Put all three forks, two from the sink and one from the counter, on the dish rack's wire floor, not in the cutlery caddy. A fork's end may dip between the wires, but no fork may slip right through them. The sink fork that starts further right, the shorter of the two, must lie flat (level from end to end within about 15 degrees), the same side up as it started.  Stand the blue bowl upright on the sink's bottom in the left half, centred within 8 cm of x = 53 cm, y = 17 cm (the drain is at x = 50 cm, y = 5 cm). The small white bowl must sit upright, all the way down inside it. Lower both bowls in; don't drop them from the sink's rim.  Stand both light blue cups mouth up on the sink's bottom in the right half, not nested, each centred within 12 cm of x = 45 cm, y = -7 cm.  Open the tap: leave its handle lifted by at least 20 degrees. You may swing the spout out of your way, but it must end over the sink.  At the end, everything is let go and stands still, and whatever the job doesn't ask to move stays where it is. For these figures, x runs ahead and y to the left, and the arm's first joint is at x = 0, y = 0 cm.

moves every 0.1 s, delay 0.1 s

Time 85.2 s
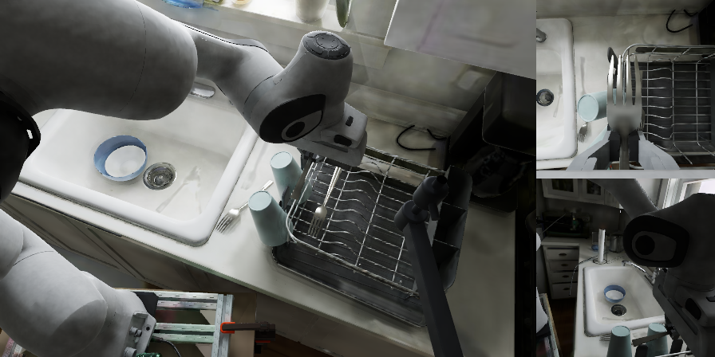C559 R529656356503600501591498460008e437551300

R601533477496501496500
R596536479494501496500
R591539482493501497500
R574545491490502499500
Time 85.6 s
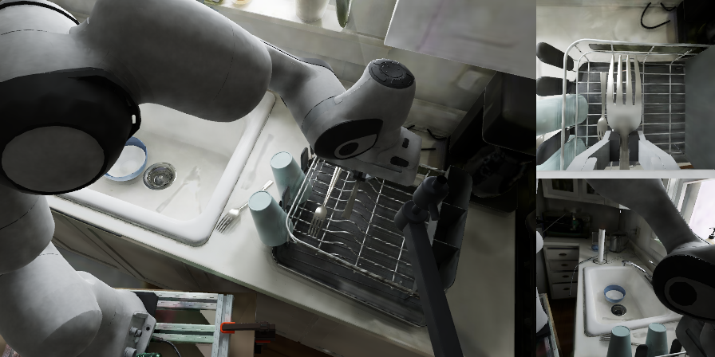C559 R556665350507600498591493460008e453561312

R559551500488502502500
R542550506487502503500
R532547509487502503500
R524536505490503501500
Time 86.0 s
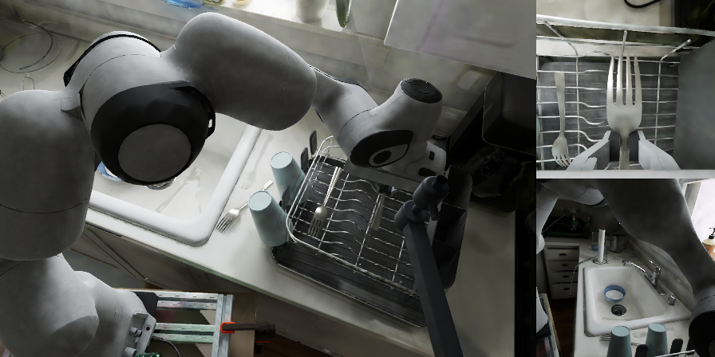C559 R571680350505599488592490461008e466575322

R519525499492504500500
R514516494494504499500
R511510490496504499500
R509509489497504499500
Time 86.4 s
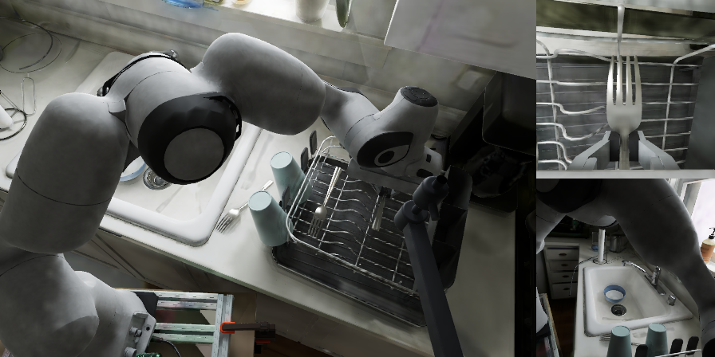C559 R574690354504598483592490462008e471586327

R508510488497503499500
R508511488497503499500
R508513489498503499500
R508509490498503498500
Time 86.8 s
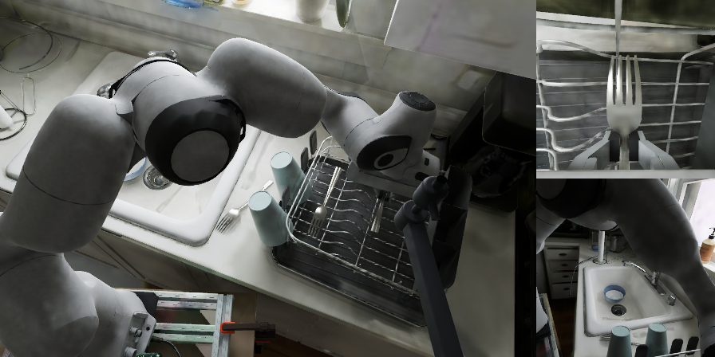C559 R574694353503598481592490462008e472588328

R509505490498503498500
R509500491499504498500
R509498491499504498500
R509497491499504498500
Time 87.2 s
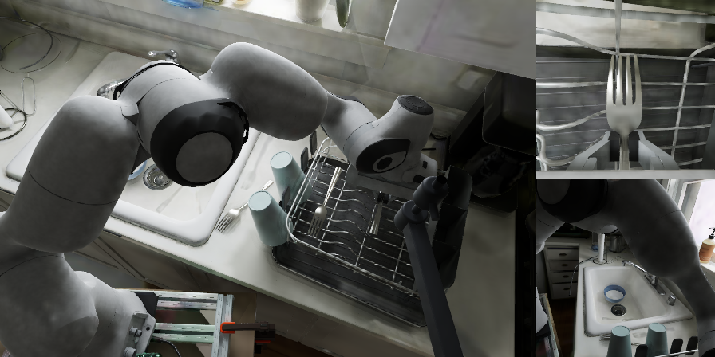C559 R575696353503598481592490462008e473589328

R508498490499503498500
R506499491499502498500
R504499493
R502500496
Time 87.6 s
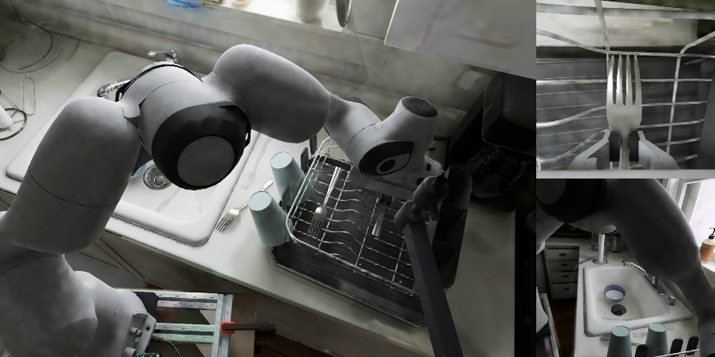C559 R576695351503598481591489459008e474589327

hold
hold
hold
hold
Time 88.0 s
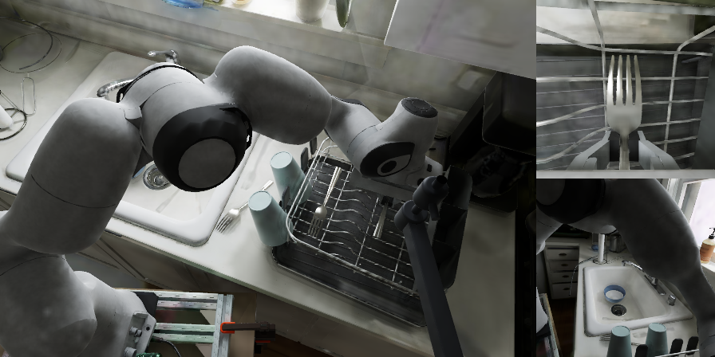C559 R577695351504598480591488459008e474589327

hold
hold
R499499499499500500514
R499499499499500500512
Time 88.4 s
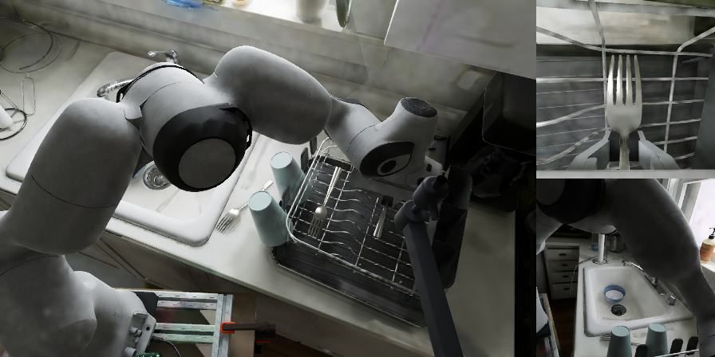C559 R577695351504598480591488460011e474589327

R499499499500500500508
hold
hold
hold
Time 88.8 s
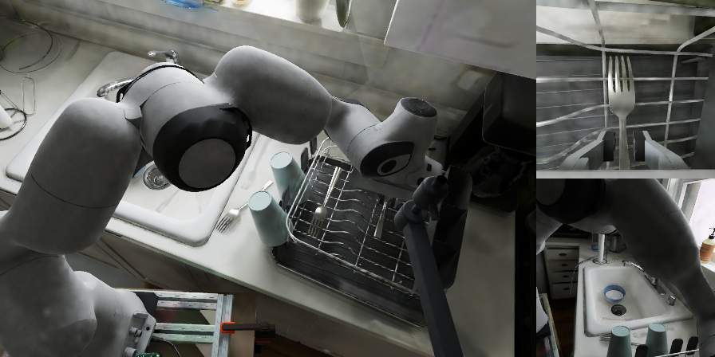C559 R577695351504598480591488460018e474589327

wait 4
R498487500
R498475501
R493454497504500500500
R486438492508500501500
R475433487511499502500
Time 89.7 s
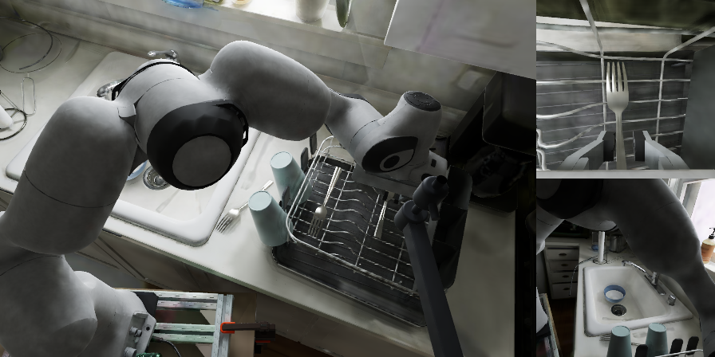C559 R578687351507598482590486459018e471584325

R464435484514498502500
R446445491514498503500
R431455499513498503500
R414466513510498502500
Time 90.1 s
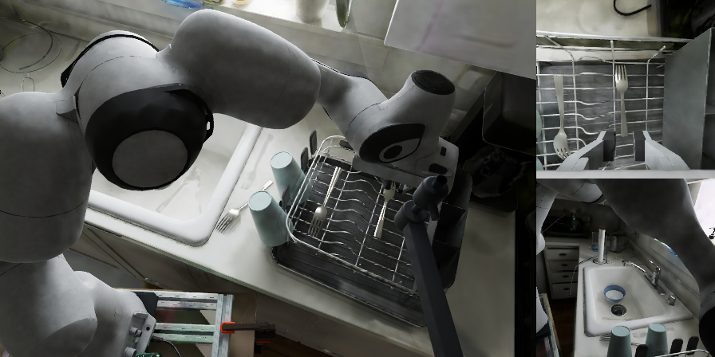C559 R569668347507599491590490458018e462569317

R403474523507498502500
R397477527505499501500
R396478525
R399478523500498499500
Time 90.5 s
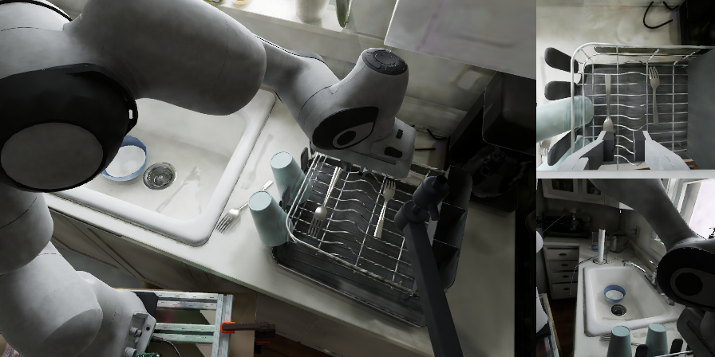C559 R543661356505600496591494458018e446556309

R401478521498497498500
R410482520491493496500
R417486519486490495500
R431493518478487492500
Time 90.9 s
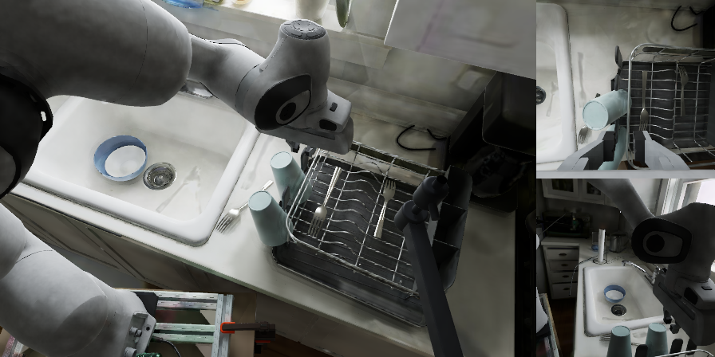C559 R515656365509599489593488465018e434550301

R443498518472485490500
R457504517467483489500
R468508517465481488500
R480511518463481487500
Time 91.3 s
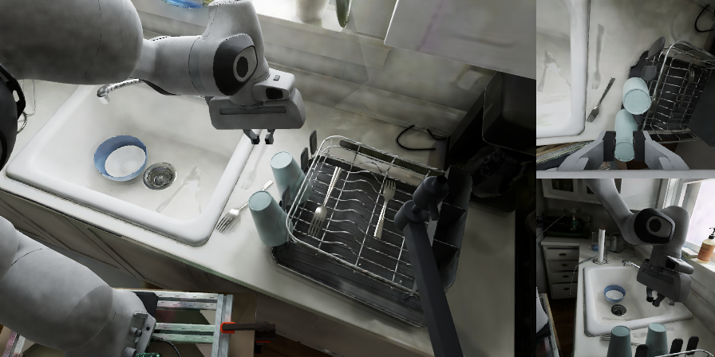C559 R497656369523590462595471489018e429549303

R489514521462481486500
R495517522461481486500
R497518522461481486500
R500519520461481485500
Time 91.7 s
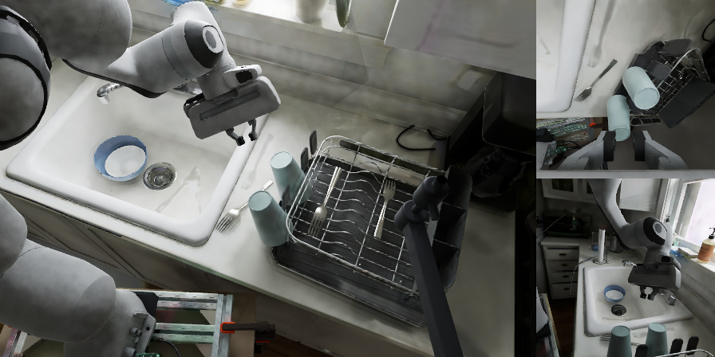C559 R491660372545566439589460523018e428553315

R501519518461481485500
R504519515461481485500
R506519514460481485500
R508519512460481486500
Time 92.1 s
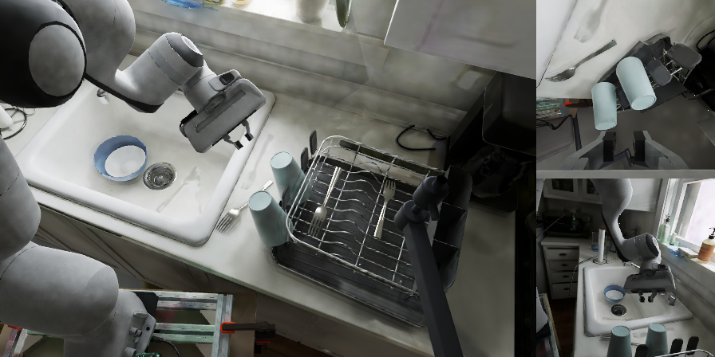C559 R490665374567531433574462556018e427562331

R510519510460481486500
R510519509461482486500
R511518508463482486500
R511517506467485487500
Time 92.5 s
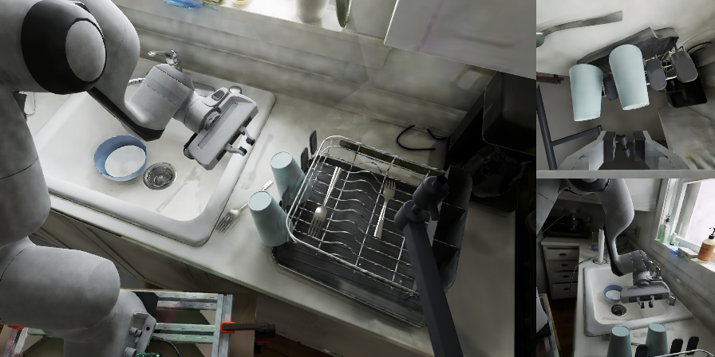C559 R493670375582496444555479581018e425572343

R511515504470487488500
R515513500477490491500
R518512497481493493500
R520509494488496496500
